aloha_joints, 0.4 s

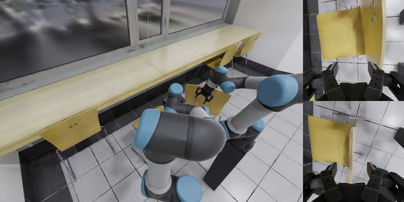R joints -211 -106 139 -126 -72 44, 385 -287 141, 20 23 -95, -94 -24 -25, 60. L joints -232 -91 126 -141 -84 41, 423 22 165, 25 -14 -96, -97 2 -26, 60. Camera -70 564 941, 58 -46 -68, -62 -78 0
[-4.049, -1.583, 2.191, -2.455, -1.459, 0.717, 0.70, -3.679, -1.857, 2.427, -2.197, -1.263, 0.766, 0.71]

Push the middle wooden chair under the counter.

[-4.206, -1.707, 2.392, -2.542, -1.435, 0.558, 0.70, -3.679, -1.857, 2.427, -2.197, -1.263, 0.766, 0.70]
